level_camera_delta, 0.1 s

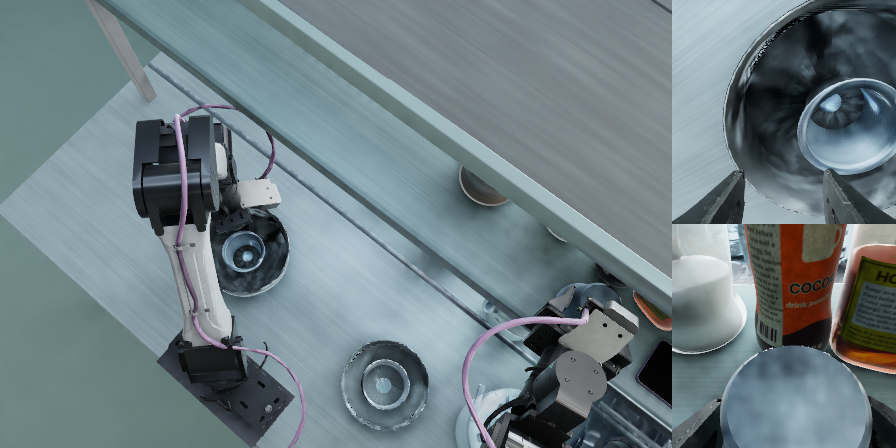R 340 831 147, 58 34 74, 79 0 -62, 67. L -202 1176 396, 1 100 0, 34 -1 -94, 40. Camera 1305, 0 95 31, 100 0 0

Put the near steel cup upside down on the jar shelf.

R504497502502502498485 L502507483491499498501
